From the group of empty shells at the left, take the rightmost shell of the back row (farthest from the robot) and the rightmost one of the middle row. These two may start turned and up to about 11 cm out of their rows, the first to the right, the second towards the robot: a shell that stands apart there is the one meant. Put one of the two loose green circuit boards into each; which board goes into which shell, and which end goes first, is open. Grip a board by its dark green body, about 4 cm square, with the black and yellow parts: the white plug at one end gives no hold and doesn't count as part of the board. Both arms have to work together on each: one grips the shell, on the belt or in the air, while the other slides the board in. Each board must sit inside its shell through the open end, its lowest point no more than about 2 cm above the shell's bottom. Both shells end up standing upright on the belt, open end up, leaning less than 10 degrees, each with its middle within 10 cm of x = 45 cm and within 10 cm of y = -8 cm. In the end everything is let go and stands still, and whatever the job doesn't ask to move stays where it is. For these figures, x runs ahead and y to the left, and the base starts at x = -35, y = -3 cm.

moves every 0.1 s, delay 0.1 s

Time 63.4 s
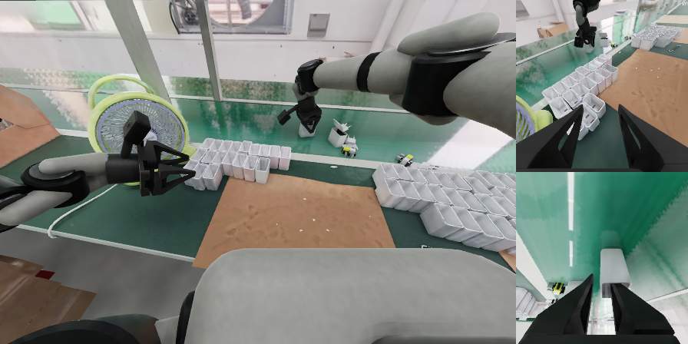C546 R551587391534594505486500599026e559515304 L460565319578540549550507414055e423506215

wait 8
R500493500
R500487500
R500481501
R501477501
R497478491501496500500
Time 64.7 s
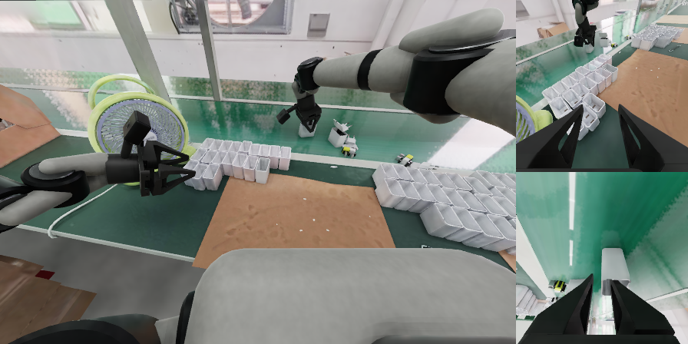C546 R550585391534594504485501599026e559514304 L460565319578540549550507414055e423506215

R493482479500490500500
R493485475500485499500
R496486477502484499500
R494487475502483500500
R490489472501483500500
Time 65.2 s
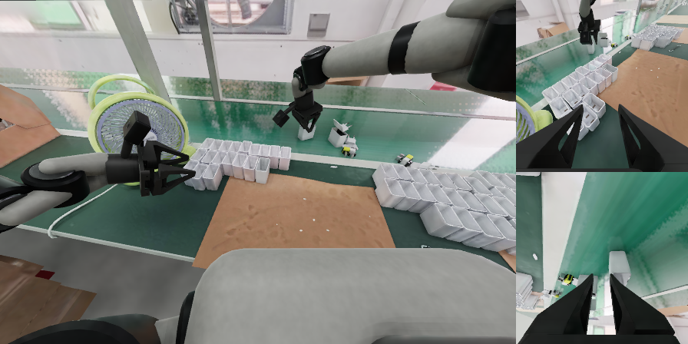C546 R543579379531594511461502592026e568504297 L460565319578540549550507414055e423506215

R495490483501490500500
R494491484501491500500
R490492477502488500500
R489493477501489500500
R487491479501489501500
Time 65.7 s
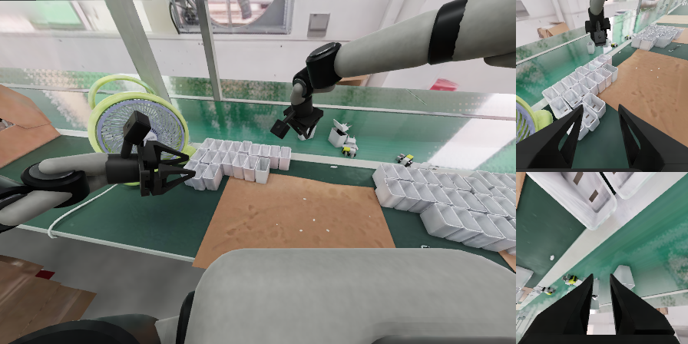C546 R537577367528594518440503580026e574497289 L460565319578540549550507414055e423506215

R487491477502488501500
R487493477501488500500
R485492478501488500500
R484491477502488500500
R484492478501488500500
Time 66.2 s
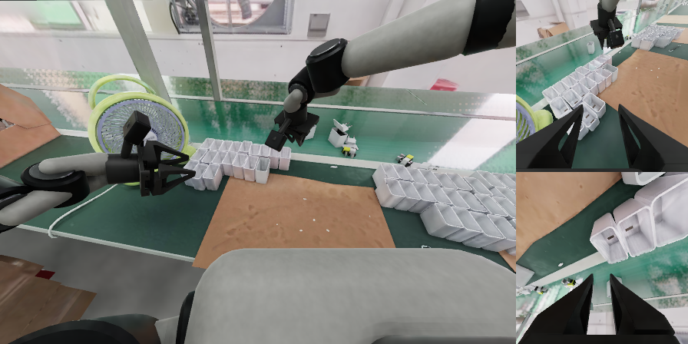C546 R529576354522595523424502565026e576492283 L460565319578540549550507414055e423506215

R482492480502488500500
R481492479502487501500
R482492480502488500500
R482492483502488500500
R481492486502487501500
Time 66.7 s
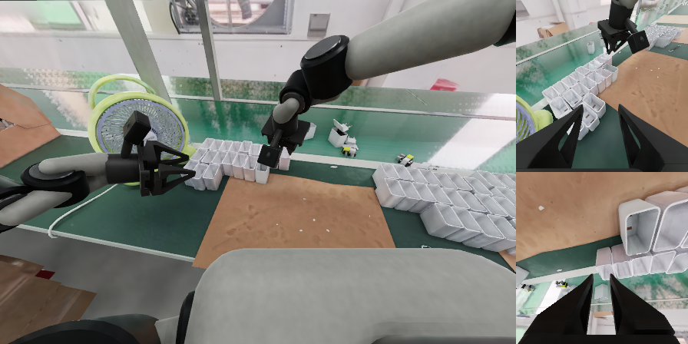C546 R518574342516595528411501546026e576488278 L460565319578540549550507414055e423506215

R482494486502488501500
R491494494502494500500
R491495497502496500500
R489496497502496500500e500501503
R488497496502495501500e500501503
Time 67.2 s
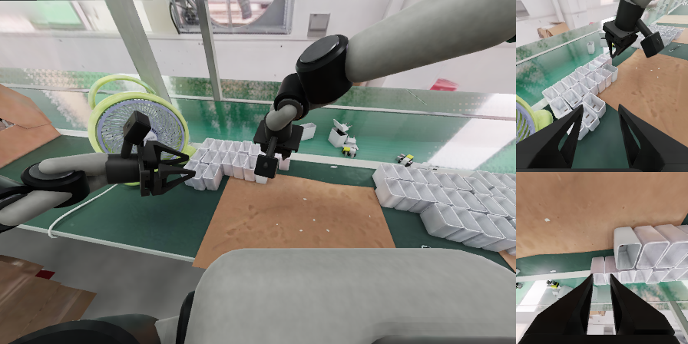C546 R513573336512594531406501533026e576486277 L460565319578540549550507414055e423506215

R490499496501496501500
R494500498
R492500497500497500500
R492500497500497500500
R493501497501497500500
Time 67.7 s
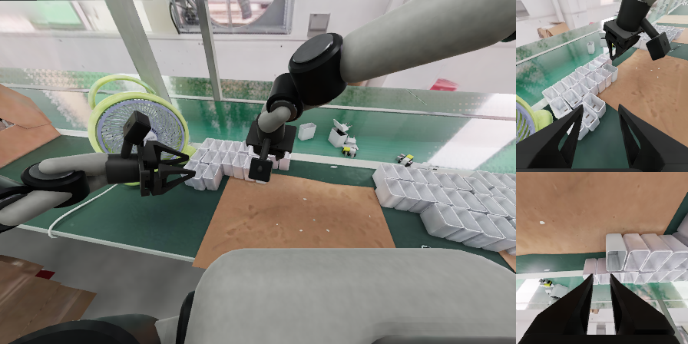C546 R509573334510594532404500528026e575486277 L460565319578540549550507414055e423506215

R493500497501497500500
R495499499
R498498501
R498498502
R498499501
R499499501
R499498502
R499498502
R499498502
R499498502
R499498502
R499498502
R499498502
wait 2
R499508504
R499515508
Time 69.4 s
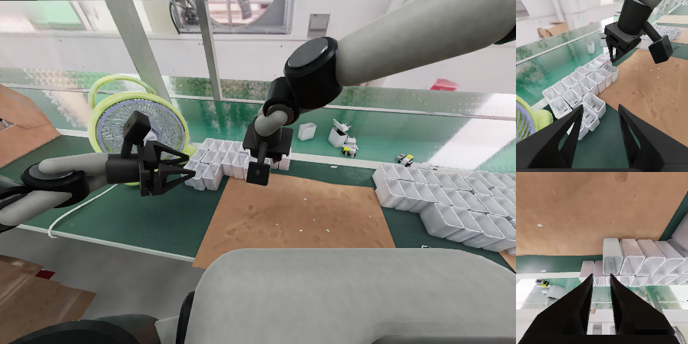C546 R506574333508594533403500524026e574487279 L460565319578540549550507414055e423506215

R499516508
R502515506
R501511504
R501509503
R502505503
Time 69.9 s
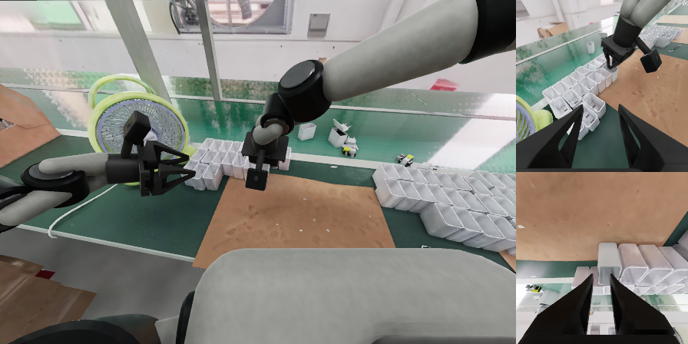C546 R505580335508594533403500523026e572489282 L460565319578540549550507414055e423506215

R502505503
R502506503
R502508503
R501507503
R501505503
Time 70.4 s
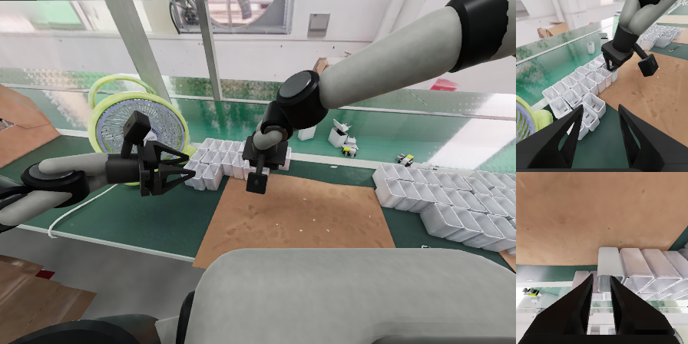C546 R505583335508594533403500523026e572491284 L460565319578540549550507414055e423506215

R502502502
R502501502
R502500503
R502500503
R502500502500501500495
R502500502500501500495
R502500502500501500492
